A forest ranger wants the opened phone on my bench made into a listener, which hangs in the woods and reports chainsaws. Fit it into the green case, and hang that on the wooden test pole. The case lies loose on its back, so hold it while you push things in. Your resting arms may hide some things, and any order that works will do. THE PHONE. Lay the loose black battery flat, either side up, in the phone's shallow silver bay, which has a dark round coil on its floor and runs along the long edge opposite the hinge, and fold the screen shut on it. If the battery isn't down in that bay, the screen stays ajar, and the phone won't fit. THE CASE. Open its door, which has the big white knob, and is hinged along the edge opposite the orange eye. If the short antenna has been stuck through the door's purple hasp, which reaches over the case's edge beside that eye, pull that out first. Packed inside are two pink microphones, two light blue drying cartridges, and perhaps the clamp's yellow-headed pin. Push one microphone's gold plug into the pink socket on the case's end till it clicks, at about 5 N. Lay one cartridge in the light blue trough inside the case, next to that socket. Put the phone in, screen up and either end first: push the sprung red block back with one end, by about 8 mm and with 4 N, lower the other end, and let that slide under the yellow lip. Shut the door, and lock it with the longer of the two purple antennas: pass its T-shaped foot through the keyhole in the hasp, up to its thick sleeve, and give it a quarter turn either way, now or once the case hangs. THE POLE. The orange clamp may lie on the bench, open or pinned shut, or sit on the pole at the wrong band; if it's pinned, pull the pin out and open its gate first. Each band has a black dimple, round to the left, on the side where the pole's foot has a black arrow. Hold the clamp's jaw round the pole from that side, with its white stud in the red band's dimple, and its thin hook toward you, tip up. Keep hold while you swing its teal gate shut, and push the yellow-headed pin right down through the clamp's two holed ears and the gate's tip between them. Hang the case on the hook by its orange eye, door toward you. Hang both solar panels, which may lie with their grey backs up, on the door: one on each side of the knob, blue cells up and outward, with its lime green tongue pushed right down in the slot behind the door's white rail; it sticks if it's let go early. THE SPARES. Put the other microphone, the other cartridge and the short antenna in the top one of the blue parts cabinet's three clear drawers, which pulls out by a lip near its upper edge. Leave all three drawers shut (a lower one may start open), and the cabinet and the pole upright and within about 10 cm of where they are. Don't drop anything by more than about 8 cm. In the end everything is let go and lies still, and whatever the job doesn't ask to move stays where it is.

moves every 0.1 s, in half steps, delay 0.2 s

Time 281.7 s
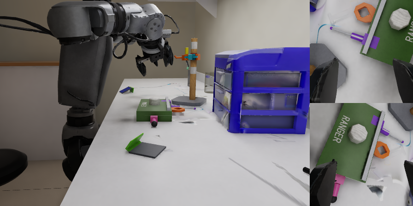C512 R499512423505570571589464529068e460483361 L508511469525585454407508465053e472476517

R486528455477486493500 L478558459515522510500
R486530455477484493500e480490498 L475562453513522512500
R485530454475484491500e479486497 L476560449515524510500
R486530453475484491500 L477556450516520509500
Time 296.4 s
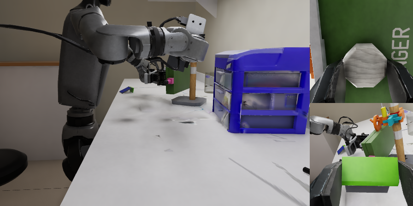C512 R520496430496499600596529504054e478492368 L521525501569497428502600498038e462492520

L496510499
L496510499
L496510499
L496510499
L497508500
L497506500
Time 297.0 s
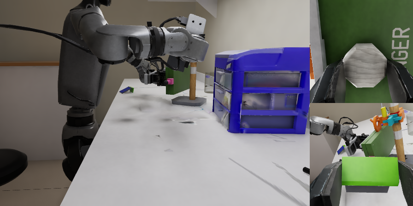C512 R520496430496499600596529504054e478492368 L521525501569497427502600498038e462493520

L497506500
L499506501
L499506501
L499506501
L499504501
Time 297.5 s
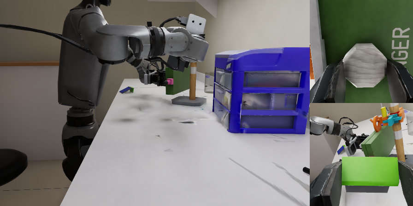C512 R520496430496499600596529504054e478493368 L521525501569496427503600498038e462493520

L499504501
L499504501
L499504501
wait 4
R489504509515502508490 L499502501500500500519
R478508515531506514490 L499502501500500500519
R469506523543506517490 L484502515500500500515
R467502525543506515490 L470498524
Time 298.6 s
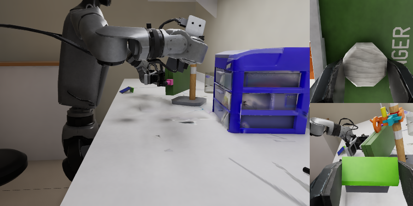C512 R518498431498492600594533504054e476496369 L521526502569499428502600499053e462493520

R466504526543506515490 L461500535
R463508526543508515490 L460498536
R456512531542506516490 L464494498488506511500
R449514533542506516490 L468488458479510524500
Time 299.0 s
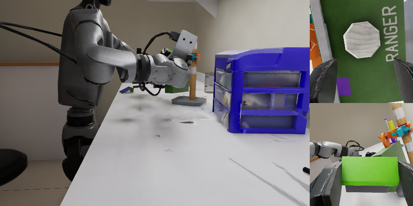C512 R514499435504469595591540509054e470504371 L516526506569498428502600499055e460493521

R440520540539504513490 L475480432470514527500
R433526545536504514490 L482474425466514526500e476486508
R444520539526500510490 L488478444474510520500e483496504
R463510523514498505490 L491468447473510519520
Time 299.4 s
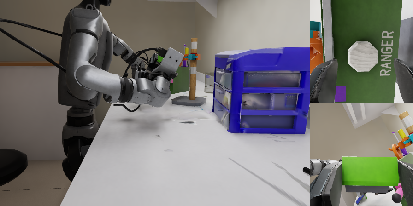C512 R506502440514447583588545514054e461514377 L510525502566501425488599491055e457489523

R480504514504496501490 L494458441470512522520
R486502509 L489456434466514526510
R488502508 L489454434463514529500
R488502508 L486456437465514530500
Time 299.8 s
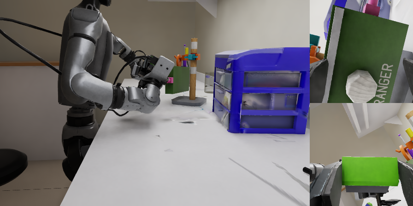C512 R502503443516440579587546517054e456518381 L507522493561500421472594479074e454487523

R488502508 L488456441464512532500
R490500505 L488456444464512532500
R493498505 L490456445464512532500
R496498502 L490458448465512533500
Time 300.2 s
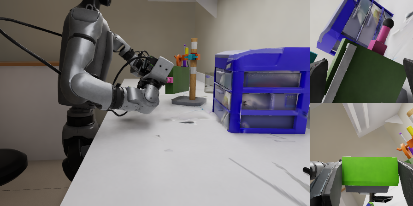C512 R501504444516440579587547517054e456518382 L505516483555498417453582466074e454484524

L490460451465512533500
L492464455465512533500
L490466457464512535500
L491468459464512535500
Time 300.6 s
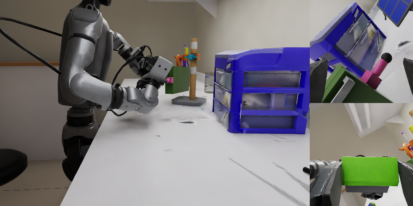C512 R501503444516440578587547518054e456518382 L503511475550494414435564458074e454482524

L491470459464512535500
L491474462467512535500
L492478464467512535500
L492482466467514535500
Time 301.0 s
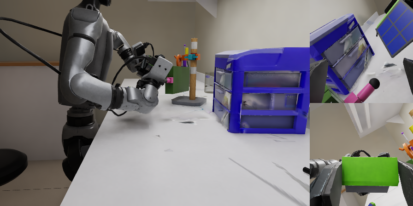C512 R500503444516440578587547518054e456518382 L501506468546488412420538453074e455482523

L491484468467514535500e504516498
L490488472468512536500e501518499
L491488471467512535500
L493488472466514532500
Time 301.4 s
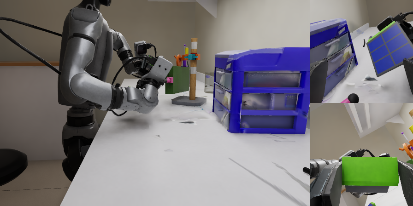C512 R500503444516440578587547518054e456518382 L499506463543483411412515455074e457483523

L490496475467514535500
L489504479468514536500
L486506480468514536500
L486510482469514534500
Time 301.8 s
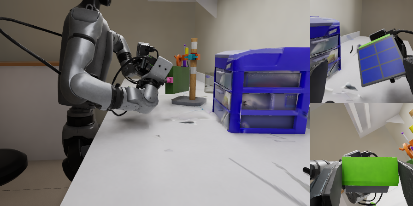C512 R500503444516440578587547518054e456518382 L498505460541476412409490460074e458487523

L486512485472512531500
L489510488479510524500
L491508489481508518500
L491506489483508517500
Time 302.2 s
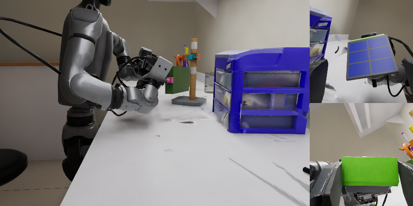C512 R500503444516440578587547518054e456518382 L496508458540471413411467469074e460490522

L491508489481508518500
L492510491483508519500
L494506492488506513500
L495500493493504507500e493510499
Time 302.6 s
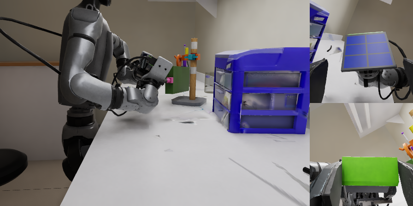C512 R500503444516440578587547518054e456518382 L495510457540467415413456476074e460493521

L495496493495502503500e492508500
L497492492
L497490489496504496500
L495492490
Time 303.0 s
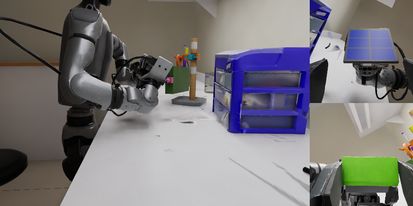C512 R500503444516440578587547518054e456518382 L495512457542467415416450477074e459494521

L495494493
L498494496
L498496496
hold
